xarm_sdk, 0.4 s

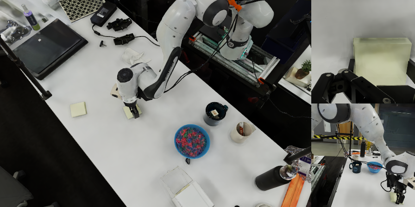R 663 -192 3, 0 0 -100, 38 92 0, 80. Camera 1008 279 1188, -35 -30 -89, -66 75 0
arm.set_servo_cartesian([663.5, -192.3, 2.7, -179.9, -0.1, 157.5])
arm.set_gripper_position(771)

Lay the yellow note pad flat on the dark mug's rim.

arm.set_servo_cartesian([635.1, -154.1, 56.7, -179.9, 0.0, 157.5])
arm.set_gripper_position(618)
